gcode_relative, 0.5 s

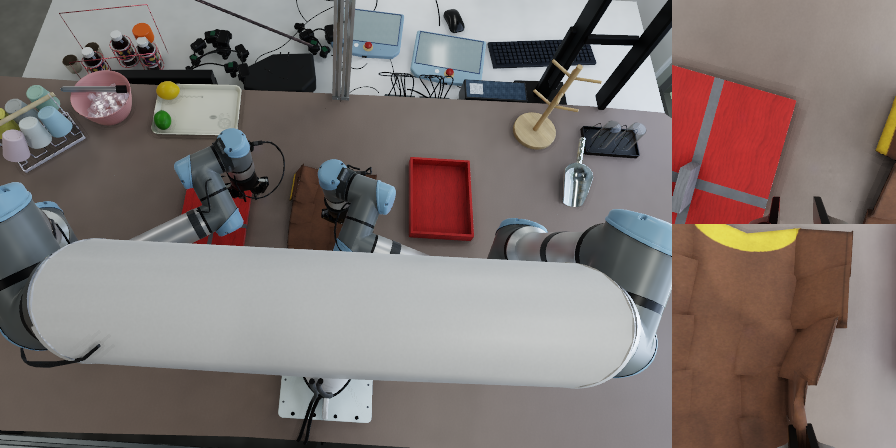R 417 -36 120, 0 -18 -98, -2 -98 18, 11. L 489 269 125, 0 0 -100, 24 -97 0, 30. Camera -140 -2 1443, 39 0 -92, 4 -100 2

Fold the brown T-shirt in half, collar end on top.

T1 G91 G1 X0.7 Y12.6 Z-39.0 A-7.1 B0.0 C-0.1 S0.1
T2 G91 G1 X0.0 Y0.0 Z0.0 A0.0 B0.0 C0.0 S30.3
